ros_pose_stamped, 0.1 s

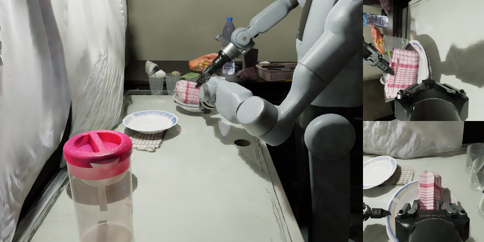R 431 -428 100, 68 22 -70, 17 -98 -14, 38. L 405 -308 41, 22 -84 -50, -13 48 -87, 3. Camera 359 1105 553, 8 -92 -38, -100 -9 0
right_pose: {position: {x: 0.4310, y: -0.4280, z: 0.1004}, orientation: {x: -0.920, y: -0.051, z: -0.376, w: 0.097}}
right_gripper: {position: 0.0378}
left_pose: {position: {x: 0.4049, y: -0.3083, z: 0.0407}, orientation: {x: -0.111, y: 0.858, z: -0.496, w: 0.066}}
left_gripper: {position: 0.0027}

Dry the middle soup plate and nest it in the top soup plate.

right_pose: {position: {x: 0.4306, y: -0.4320, z: 0.0946}, orientation: {x: -0.921, y: -0.052, z: -0.375, w: 0.096}}
right_gripper: {position: 0.0327}
left_gripper: {position: 0.0000}
